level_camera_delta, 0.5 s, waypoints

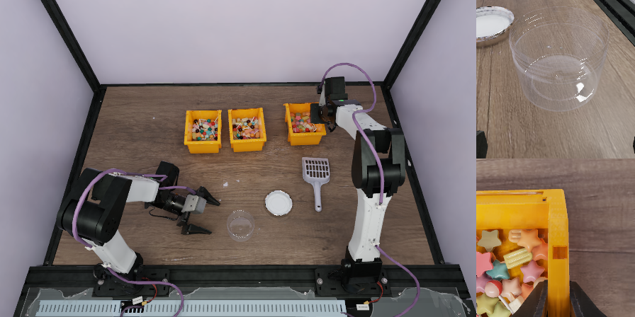R 281 878 717, -2 80 59, 100 0 3, 10. L -85 903 345, 89 41 -22, -24 0 -97, 87. Camera 945, -1 85 52, 100 1 0

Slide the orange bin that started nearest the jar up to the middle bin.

R412501465500504500490 L500500500500500500501
